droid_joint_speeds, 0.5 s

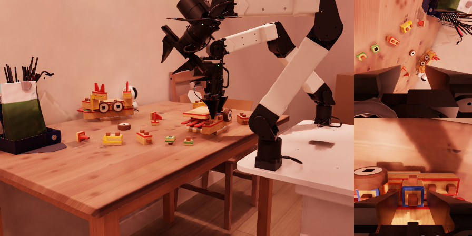R joints 46 133 117 -74 1 41, 314 22 76, -2 0 -100, -10 100 0, 40. L joints 12 58 59 -42 16 82, 309 318 273, 76 -11 -64, 65 26 72, 45. Camera -296 1139 334, 56 -80 -21, -82 -58 0

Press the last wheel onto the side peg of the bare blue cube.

[-0.07, -0.24, -0.14, -0.02, -0.03, 0.00, 0.54, -0.25, 0.19, -0.08, 0.29, -0.24, -0.48, 0.16]
